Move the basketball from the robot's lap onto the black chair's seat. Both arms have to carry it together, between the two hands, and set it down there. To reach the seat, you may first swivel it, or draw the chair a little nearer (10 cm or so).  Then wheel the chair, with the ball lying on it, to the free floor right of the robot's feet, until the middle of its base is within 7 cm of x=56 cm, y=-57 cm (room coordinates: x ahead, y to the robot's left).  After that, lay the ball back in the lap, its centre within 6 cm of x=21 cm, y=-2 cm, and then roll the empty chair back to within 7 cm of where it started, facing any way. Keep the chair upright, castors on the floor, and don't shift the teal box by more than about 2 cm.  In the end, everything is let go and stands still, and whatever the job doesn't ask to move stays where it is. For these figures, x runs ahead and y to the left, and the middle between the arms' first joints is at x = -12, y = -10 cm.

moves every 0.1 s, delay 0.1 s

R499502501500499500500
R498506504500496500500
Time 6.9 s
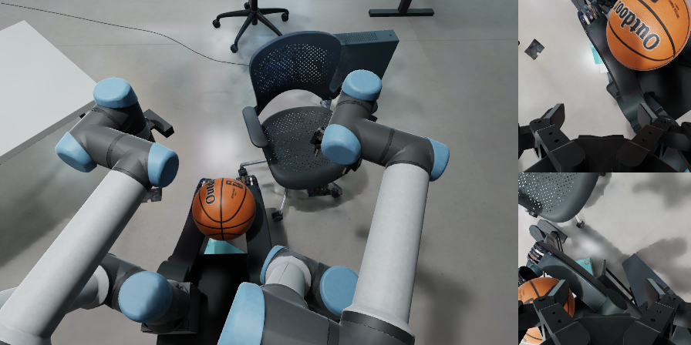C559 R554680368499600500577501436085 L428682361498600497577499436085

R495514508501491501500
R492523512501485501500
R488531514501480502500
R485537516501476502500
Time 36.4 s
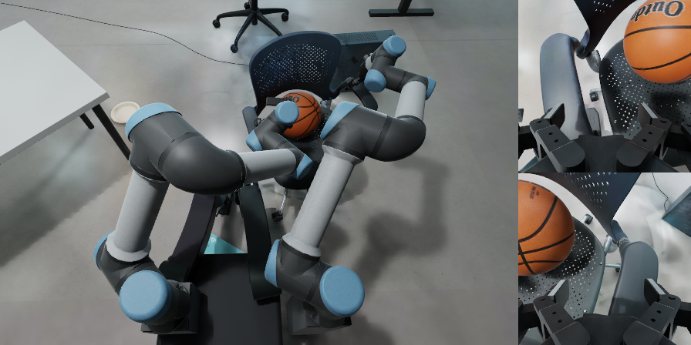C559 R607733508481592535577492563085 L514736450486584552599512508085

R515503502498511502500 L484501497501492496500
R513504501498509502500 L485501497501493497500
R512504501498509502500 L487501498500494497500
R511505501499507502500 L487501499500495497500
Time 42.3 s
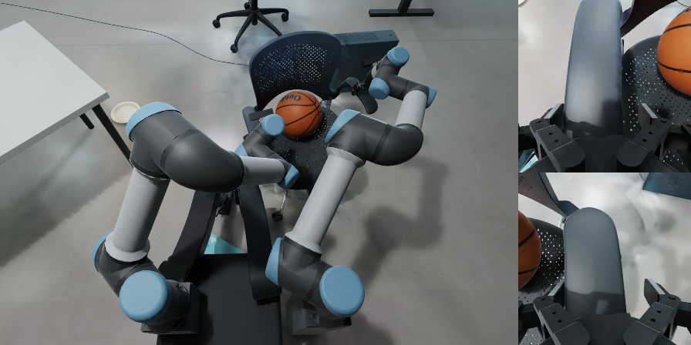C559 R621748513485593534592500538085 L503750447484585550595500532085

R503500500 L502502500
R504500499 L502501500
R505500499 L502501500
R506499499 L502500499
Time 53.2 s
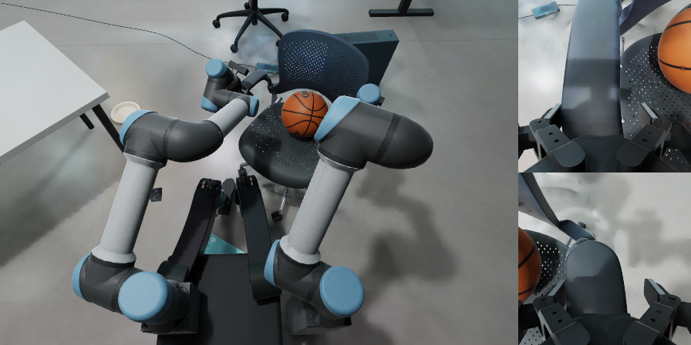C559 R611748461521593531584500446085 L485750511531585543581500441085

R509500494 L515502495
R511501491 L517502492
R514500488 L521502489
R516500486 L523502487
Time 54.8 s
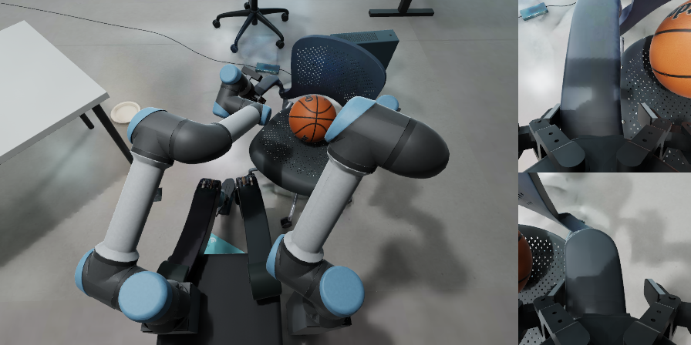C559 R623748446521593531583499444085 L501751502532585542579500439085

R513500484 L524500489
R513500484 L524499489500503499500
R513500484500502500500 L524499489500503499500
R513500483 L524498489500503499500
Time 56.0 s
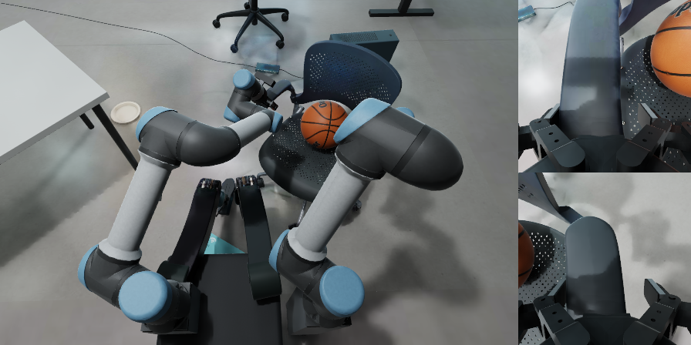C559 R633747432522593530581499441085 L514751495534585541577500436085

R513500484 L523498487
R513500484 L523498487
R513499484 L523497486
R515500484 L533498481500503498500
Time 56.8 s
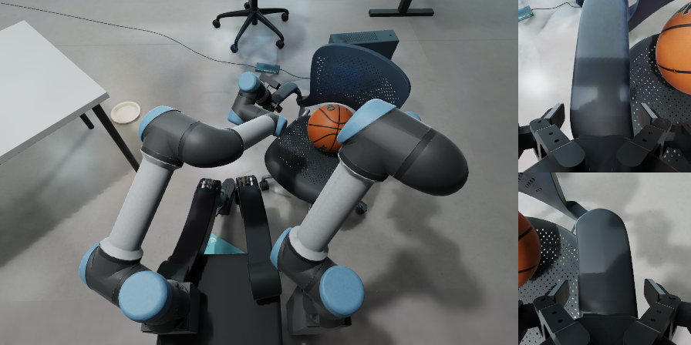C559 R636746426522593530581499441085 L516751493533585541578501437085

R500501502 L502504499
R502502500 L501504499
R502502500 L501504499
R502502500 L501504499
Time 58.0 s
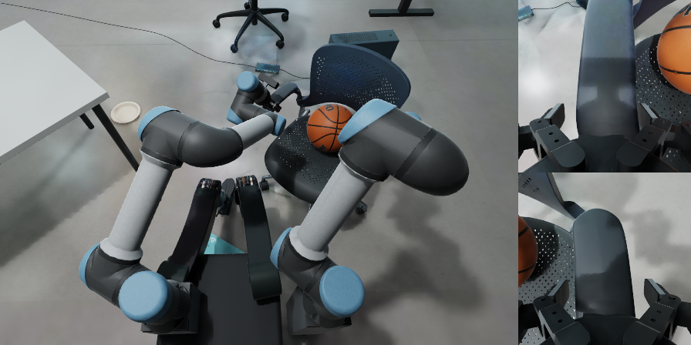C559 R636747427522593530581499441085 L517751493533585541577500436085

R511502512 L504500496
R511504512 L504498497
R510504512500499501500 L505497497
R510504512 L504496498
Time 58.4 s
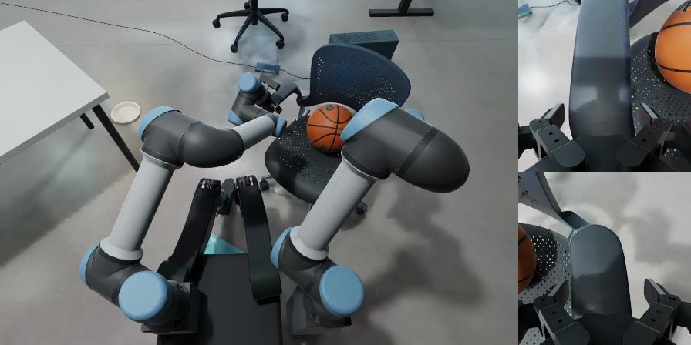C559 R640747432522593530581499441085 L518753491533585540577500436085

R510503512 L505496498
R507503509 L504496498
R506502502 L506496497
R506501496 L508496496
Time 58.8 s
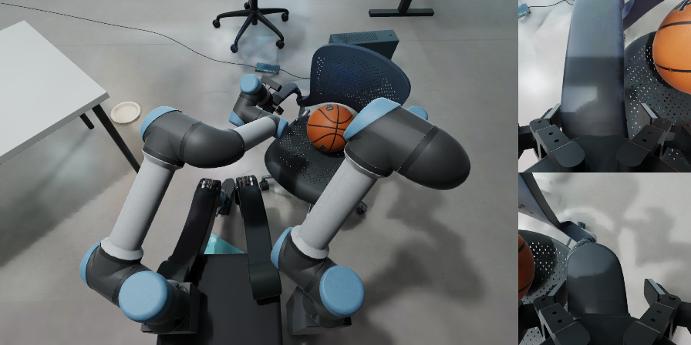C559 R643748435522593530581500442085 L520753490533585540577500436085

R505501494 L510496496500500499500
R505500493 L511495496
R505499491499502499500 L513495496500502498500
R506499489 L514495495
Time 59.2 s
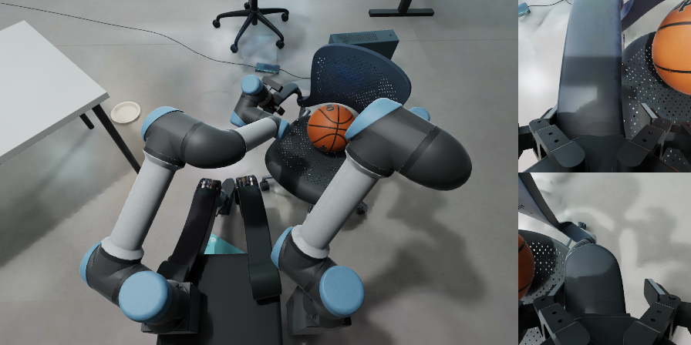C559 R644748434521593531582500442085 L521753490533585540577500437085

R507499486 L517496494
R508498483499502500500 L519496493500503499500
R508498481 L520496493500503499500
R508499481499503500500 L520497493500503499500
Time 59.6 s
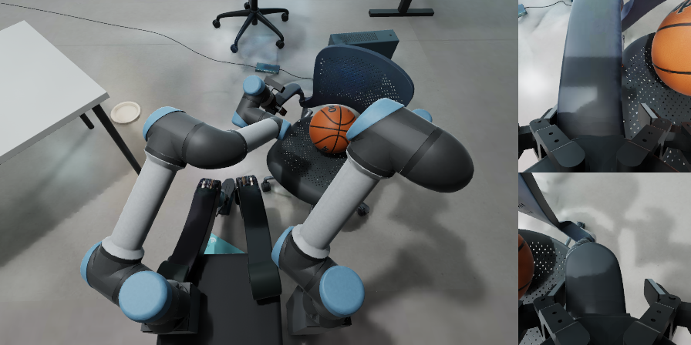C559 R646748430522593530581500441085 L524753489535585539576499435085

R508499482 L520497493
R508499483 L520498492501503500500
R508499482499502500500 L520498492
R508499482 L520498492
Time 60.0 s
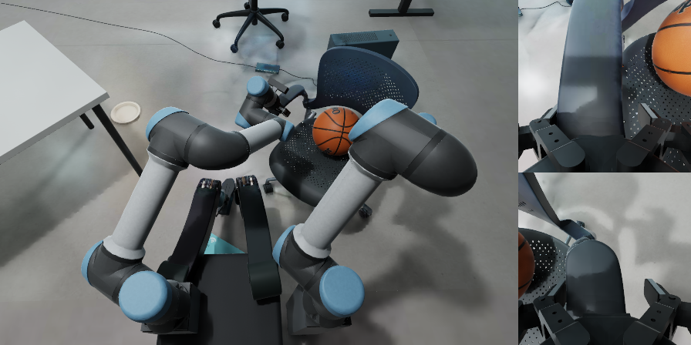C559 R648747426523593530580500440085 L528753487535585539575500434085

R508499482 L521497491
R508499483499502500500 L520498491500502499500
R509500483 L520498490
R508499483 L520498490500503499500
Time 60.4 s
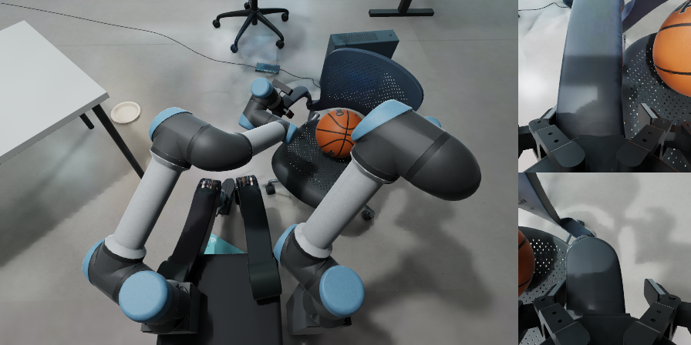C559 R651747422523593529579500439085 L532754486535585539575500433085

R508499483499502500500 L520498490
R508498483 L520498490
R508498483 L520498489
R508498483 L520497488
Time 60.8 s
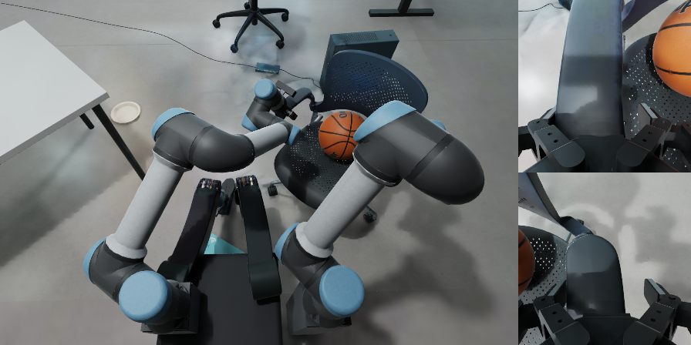C559 R653747417523593529578500438085 L536754484536585539574500433085

R509499484 L519497488
R509499485 L518496488
R507500489 L515495491
R506500489500502499500 L515494492500502499500
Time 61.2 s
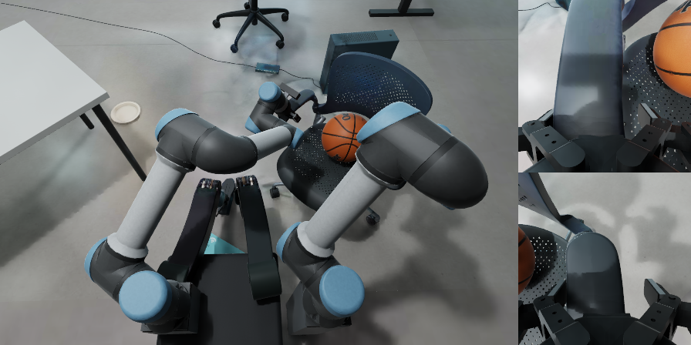C559 R655747413523593529578500438085 L539755481535585538574500433085

R506499488 L515494492
R506499488 L515494492
R507500488 L515495491
R507500489 L515495492
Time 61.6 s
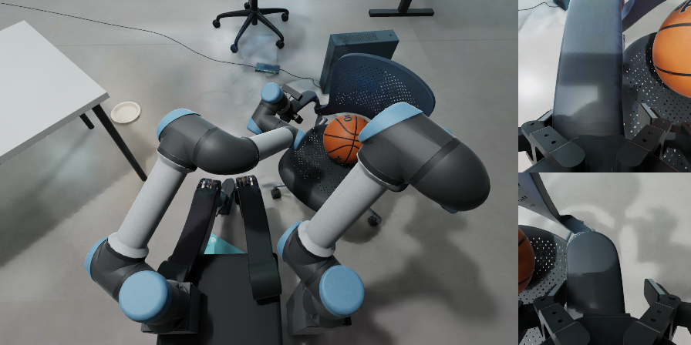C559 R657746411524593529578500437085 L541755480536585538573499432085

R507500488 L515495491
R505500490 L513494493
R503499492 L511494495
R502499494 L509494497
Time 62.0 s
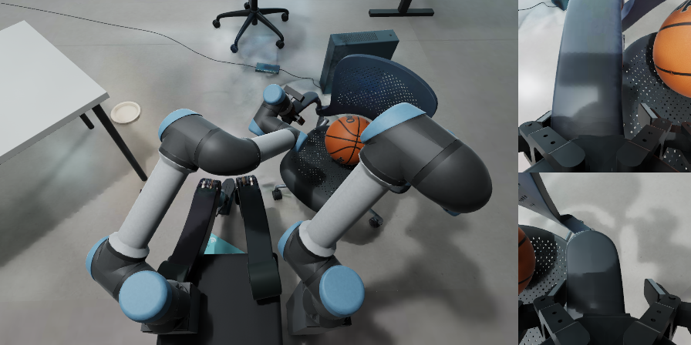C559 R658746410524593529578500437085 L543755478536585538573499432085

R501499496 L507495498
R500500498 L506496499
R500500498 L505497500
R500500499500500500500 L504497501
R499500499 L503498502501500500500
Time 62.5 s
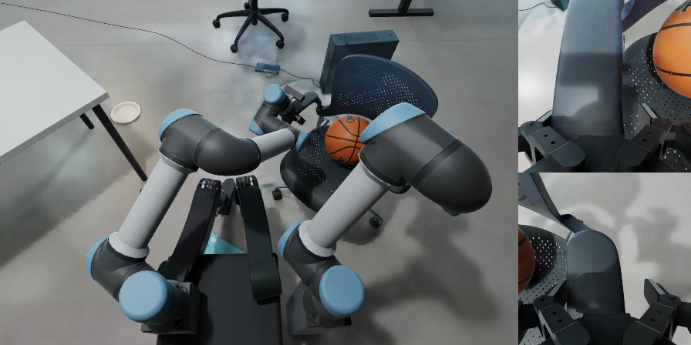C559 R658746409524593529577500437085 L543755478536585538573499432085

R498499500 L502498502
R498500501 L501500503
R497500501 L500499502
R498500501 L500500502
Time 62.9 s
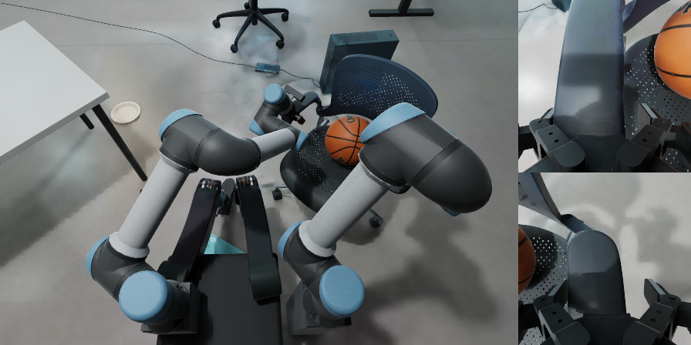C559 R658746410524593529578500437085 L543755479536585538573500432085

R497499501 L499500502
R497499502 L498500503
R496499502 L498500504
R496499502 L498501504
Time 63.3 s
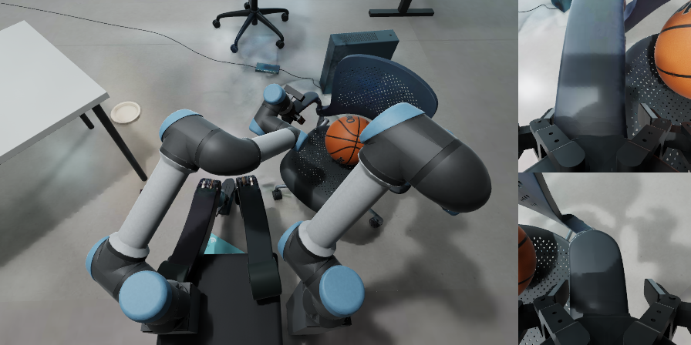C559 R657746410524593529577500437085 L543755480536585538573500432085

R496499502 L498501504
R496500503 L497501504
R496500503 L497501504
R496500503 L497501504
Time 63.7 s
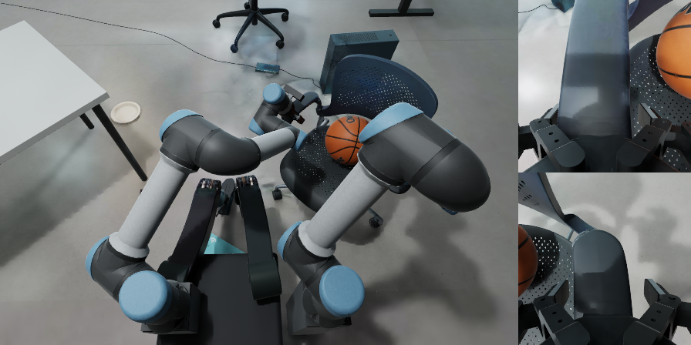C559 R656747411524593529577500437085 L543756481536585538573500432085

R497499502 L497502504
R497499502 L497501504
R498499502 L498501502
R498500502 L499501502
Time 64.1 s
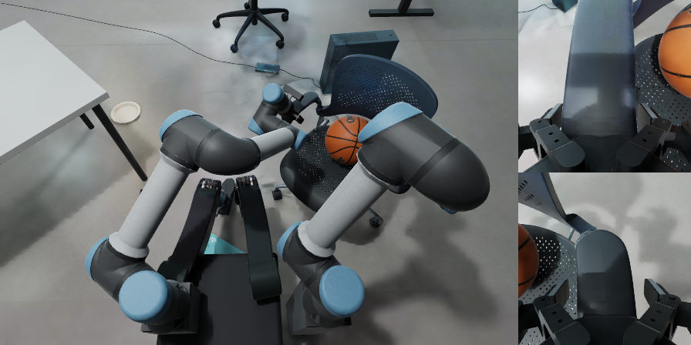C559 R656747411524593529577500437085 L542756482536585538573500432085

L499501502
R499501501 L500501502
R500500500 L500500500
hold
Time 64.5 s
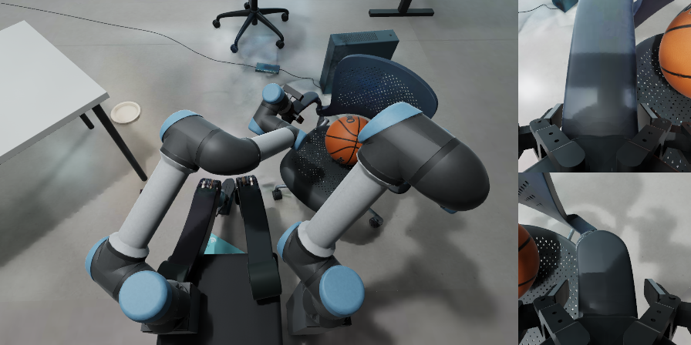C559 R656747411524593529577500437085 L542757482536585538573500432085

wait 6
R499500501 L499499501
R499500501 L499499502
R499498501 L499498502
R500497501 L499497501
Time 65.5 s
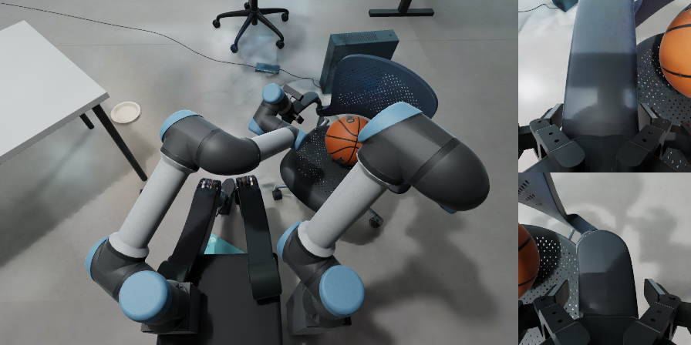C559 R656747412524593529578500437085 L542757482536585539573500432085

R500495501 L499494500
R500493500 L499490500
R500488500 L499480501
R500485500 L499472501
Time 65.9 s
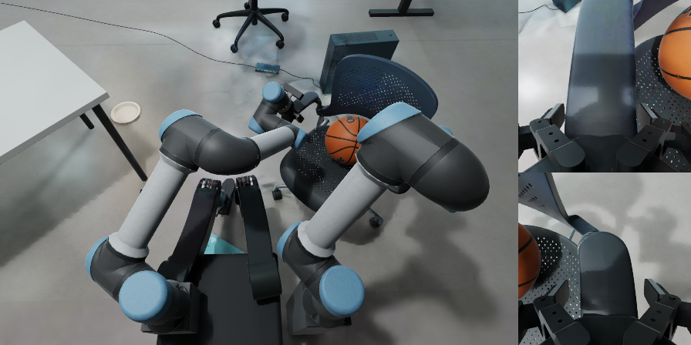C559 R656744412524593529578500437085 L542754482536585538573500432085

R500478500 L499460500
R500473500 L499453500
R497477503500496499500 L504464498502503501500
R494487506499493498500 L510480496504506502500
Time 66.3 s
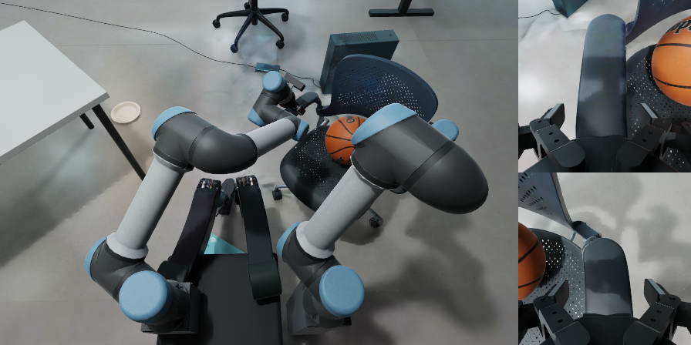C559 R655736412524593529578500438085 L542740482536585538573500431085

R491494508499490498500 L514492494506509503500
R491495508498490498500 L514492493506509502500
R494496505499493499500 L509494495504506501500
R494496506499492498500 L509495495504506502500
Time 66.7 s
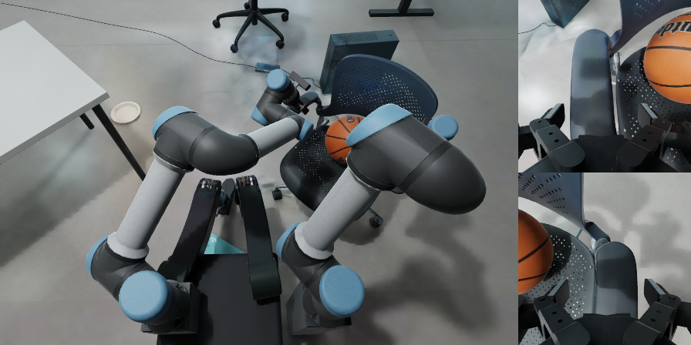C559 R652735414522593530585497447085 L547738480537584540565507425085

R493496507499491498500 L512496494506507503500
R490496509498488498500 L516495492508510503500
R492497507499491499500 L512495493506508502500
R492498508499489498500 L511496493505509503500
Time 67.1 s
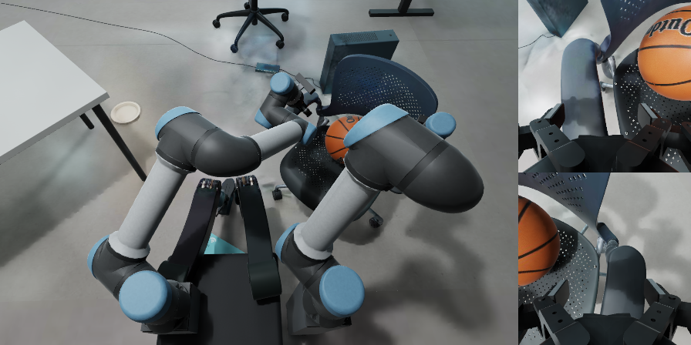C559 R649734417520593531591494458085 L551737478538582543557515420085

R491499510499487497500 L512498493506510503500
R490500510498486497500 L514499492507511503500
R490502511498486497500 L513501492508511503500
R491504511498485498500 L513505492508511504500
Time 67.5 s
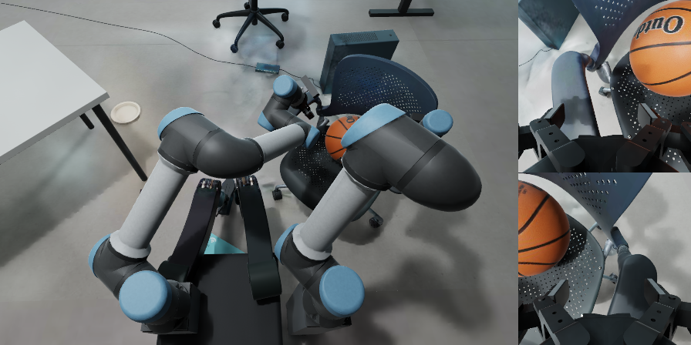C559 R646733420518593532596490473085 L555736476541580544546524415085

R491505511498487498500 L511505493507510504500
R492506510498487498500 L511508494507510504500
R492508511498486497500 L511511494507511504500
R493508510498486498500 L510512494507511504500
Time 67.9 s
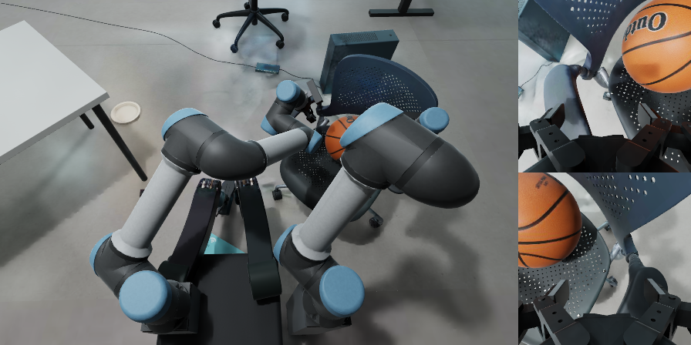C559 R643735424516593533599487491085 L560737474543577547533534412085

R493509511498487498500 L509513494506510504500
R493510511498487498500 L509514495506510504500
R494512511498486497500 L509515495507510504500
R495512510498487498500 L508516496506510503500
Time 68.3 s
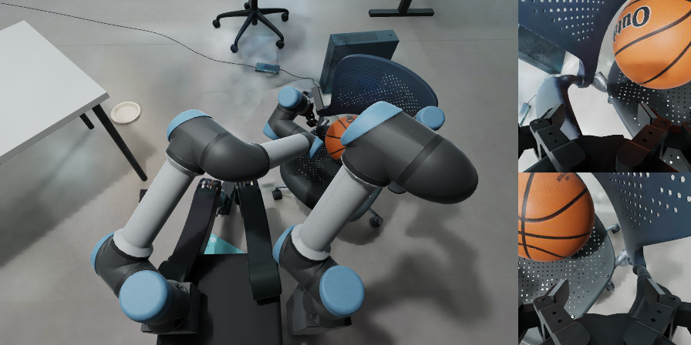C559 R640738427513593534598484508085 L563741473545575548520543412085

R495513510498487498500 L508516496506509503500
R495513511498487498500 L509518497506509503500
R496510507499491498500 L506513498504506503500
R497510507499491498500 L505514499504506502500
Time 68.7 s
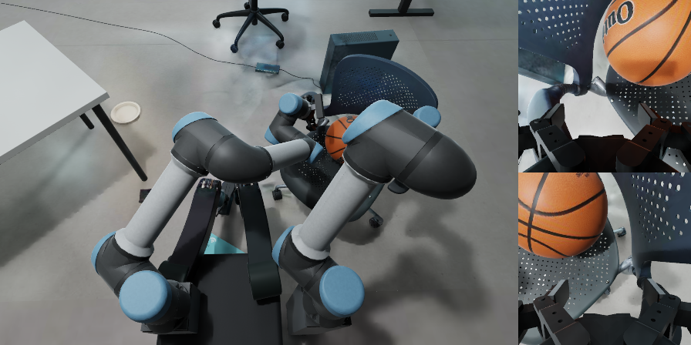C559 R638742431510594533595481524085 L565745472547573549510550414085

R497512507498490498500 L506514499504507502500
R496516509498488498500 L508517499505508503500
R497513507498491499500 L507514499504507503500
R498513507499491499500 L507515499504506502500
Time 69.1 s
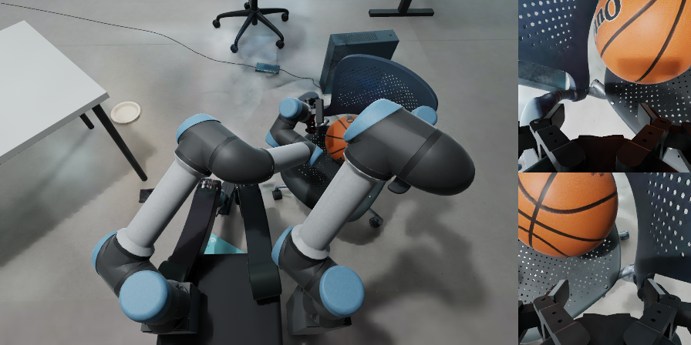C559 R637746433508594533591480535085 L567749472549572548501555417085

R498514507498490498500 L507516500504506502500
R497517508498489498500 L507518500504507502500
R498516508498490498500 L507516500504507502500
R499515508499490499500 L507516501504506502500
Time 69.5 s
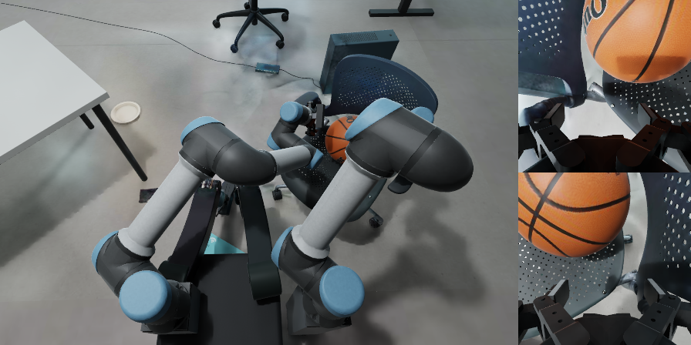C559 R636750436506595532586478547085 L570754473551571548493559420085

R499516507499490499500 L507517502503505502500
R498516507499490498500 L508518502503506502500
R498517507498490498500 L508518502503506502500
R499513505499493499500 L505514501503504502500
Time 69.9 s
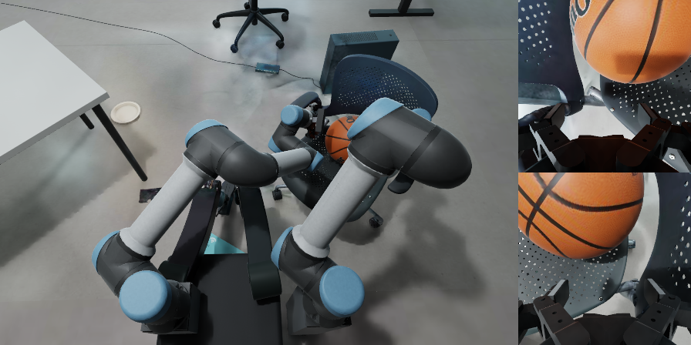C559 R636755439505595532579477558085 L572759474553570548486563423085

R500513505499494499500 L505514502503504501500
R500514505499493499500 L506514502503504501500
R500517506498491498500 L508517503503505502500
R500517506498491499500 L507517504502504502500
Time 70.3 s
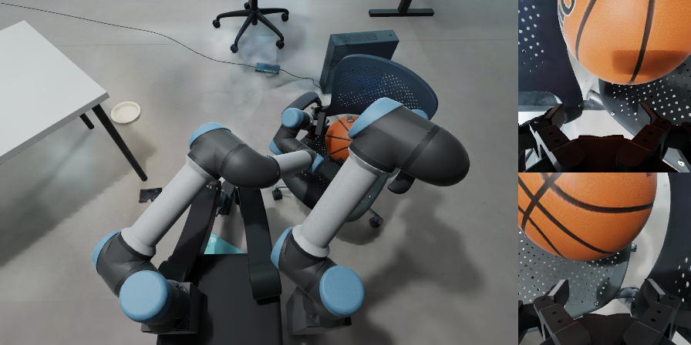C559 R636760441503595531572477565085 L574763475554569548482565427085

R500516505499492499500 L507517503502504502500
R500516505499493499500 L507517503502504501500
R500516505499493498500 L507517504502504501500
R501516505499493498500 L508516504502504501500
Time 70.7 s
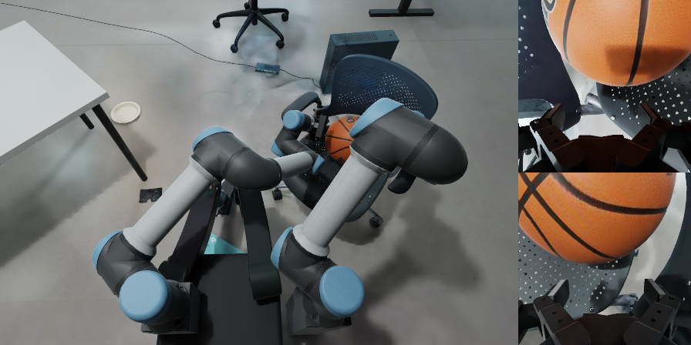C559 R636765443502596530566477572085 L577768477555568548477567430085

R501515505499493499500 L507516504502503502500
R501514504499494499500 L505515503502503502500
R500513504499494499500 L505514503501503501500
R500510502499495499500 L504511501
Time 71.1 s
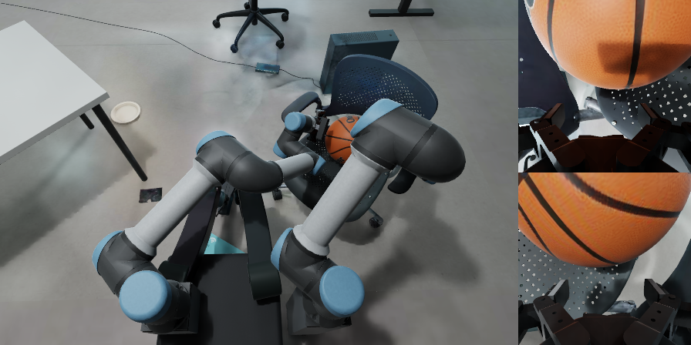C559 R636769444501596529559476577085 L579772479556568547474569432085

R500509502499496500500 L504510502500501501500
R501509502499497500500 L503510502501501501500
R500510502499497500500 L504510502
R500509502499497499500 L503510501
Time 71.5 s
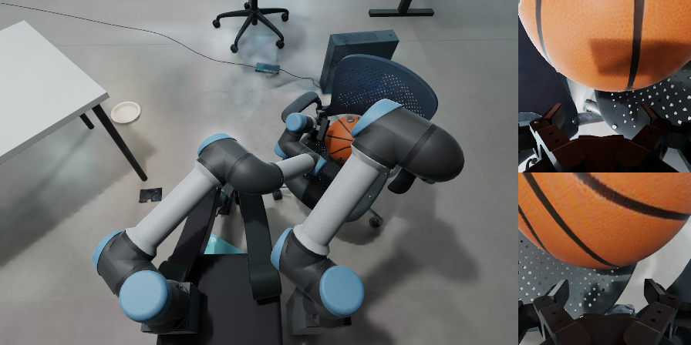C559 R636771445500596528555476580085 L581774480556568547473569433085

R500508501499497499500 L503509501500501501500
R500508501 L503509501
R500507501500498500500 L503508501500502501500
R500507501500498500500 L503508501
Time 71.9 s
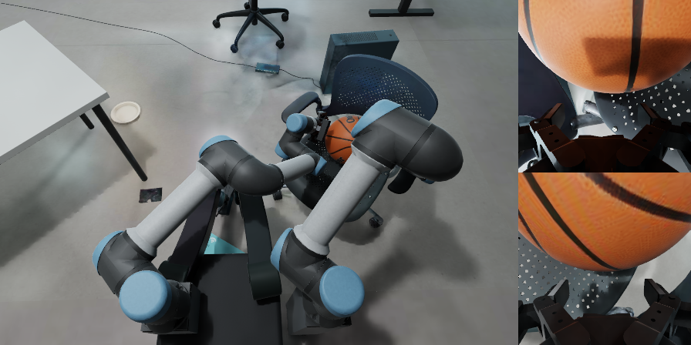C559 R636773446500596528553476582085 L582776481556568547472569434085

R501506501 L503508500
R501506501499498500500 L502508500
R501505501 L501507500501501501500
R501505501499498499500 L501506500
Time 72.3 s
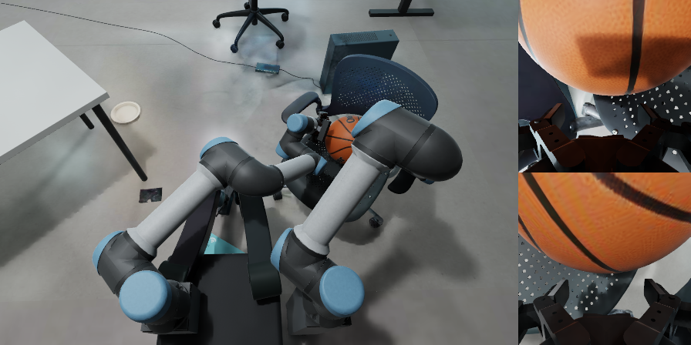C559 R636775446500596527551477583085 L583777481557568547471570434085

R500505500 L501506500
R500505500 L502506500
R500505500500499500500 L502507499
R500506500 L502507499
